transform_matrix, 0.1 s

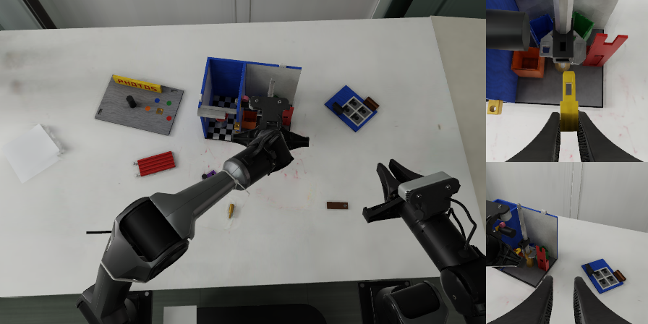R 223 -231 304, 89 26 -37, 28 -96 1, 16. L 378 -42 122, 52 -7 -85, -10 -99 2, 13. Camera 4 38 957, 35 -2 -94, -3 -100 1
right matrix: 0.355 0.283 0.891 0.223 0.114 -0.959 0.259 -0.231 0.928 0.010 -0.373 0.304; gripper: 0.016
left matrix: 0.848 -0.099 0.521 0.378 -0.074 -0.995 -0.068 -0.042 0.525 0.020 -0.851 0.122; gripper: 0.013

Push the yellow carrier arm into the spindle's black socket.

right gripper: 0.017
left matrix: 0.849 -0.091 0.521 0.379 -0.073 -0.996 -0.054 -0.039 0.523 0.007 -0.852 0.123; gripper: 0.000
